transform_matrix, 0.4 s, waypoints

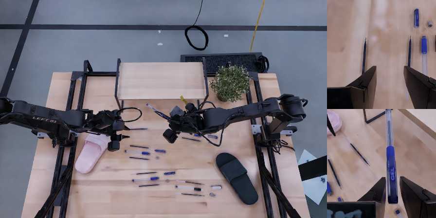R 44 -18 164, 43 53 -73, 79 -62 1, 14. L 13 172 83, 4 -68 -73, -100 -5 0, 28. Camera -300 20 1051, 41 -1 -91, 0 -100 1
right matrix: 0.444 0.788 0.426 0.044 0.579 -0.616 0.535 -0.018 0.684 0.009 -0.730 0.164; gripper: 0.014
left matrix: 0.034 -0.999 0.036 0.013 -0.730 -0.049 -0.682 0.172 0.683 -0.003 -0.730 0.083; gripper: 0.028

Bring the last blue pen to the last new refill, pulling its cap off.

right matrix: 0.120 0.987 0.105 0.023 0.722 -0.160 0.673 0.041 0.681 -0.005 -0.732 0.074; gripper: 0.000
left matrix: 0.035 -0.999 0.036 0.013 -0.730 -0.050 -0.681 0.172 0.682 -0.003 -0.731 0.083
